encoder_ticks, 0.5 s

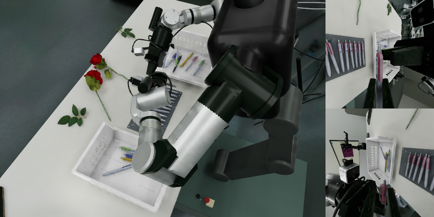R joints -37 -42 28 -100 -92 57 -62, 325 -14 245, 2 85 -52, -2 -52 -85, 19. L joints -41 59 -54 -120 66 27 32, 272 9 232, 17 -80 -58, -2 -59 81, 10. Camera 38 609 1007, 19 -52 -84, -94 -35 0
1627,1573,2369,909,1007,2695,1338,19,1586,2716,1432,685,2803,2359,2414,10

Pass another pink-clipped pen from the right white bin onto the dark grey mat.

1633,1562,2362,899,1000,2700,1340,17,1586,2716,1432,685,2803,2359,2414,0
